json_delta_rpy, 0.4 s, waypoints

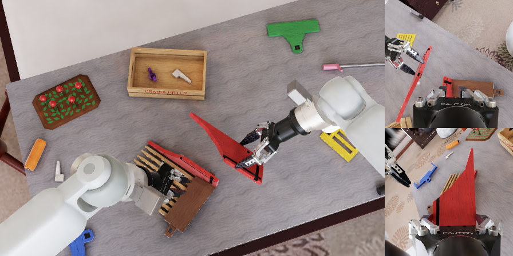R 477 -182 229, -8 78 -62, 73 -38 -57, 89. L 421 -34 289, 2 -54 -84, -67 62 -41, 25. Camera 164 15 1458, 32 -8 -95, -25 -97 0

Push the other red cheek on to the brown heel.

{"right": {"position": {"x": -22.0, "y": 40.9, "z": 15.8}, "rotation": {"roll": 9.6, "pitch": 5.9, "yaw": -0.3}, "grip": 0.48}, "left": {"position": {"x": 1.6, "y": -11.0, "z": 22.4}, "rotation": {"roll": 5.9, "pitch": -6.6, "yaw": -7.8}}}
